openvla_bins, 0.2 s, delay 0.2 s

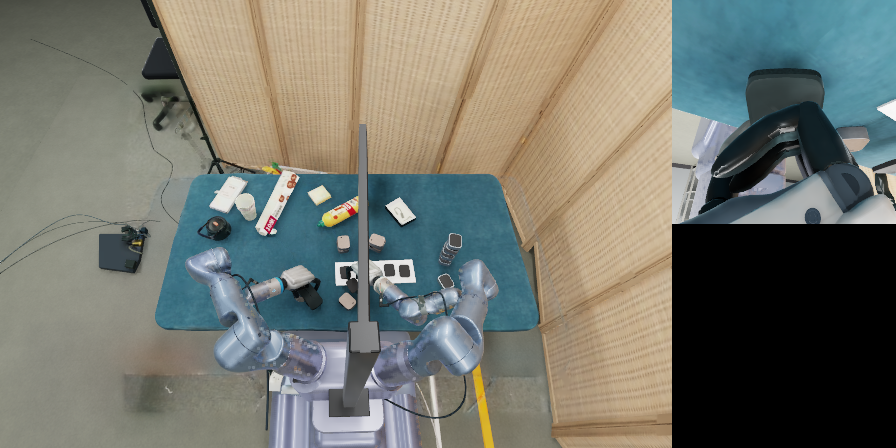R 64 222 1279, -57 66 48, -48 -75 47, 50, tips -24 94 114, -40 136 132, -35 80 77, -48 80 63, -63 77 56. L -100 256 1281, 38 82 44, 78 -54 33, 47, tips 14 94 113, 33 134 133, 34 76 83, 44 79 65, 61 78 58. Camera 1266, -1 -53 -85

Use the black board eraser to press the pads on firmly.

124 136 127 126 122 119 81 128 128 128 128 128 128 128 128 128 128 128 128 128 128 128 128 128 128 127 128 128 73 128 128 128 128 128 128 128 128 128 128 128 128 128 128 128
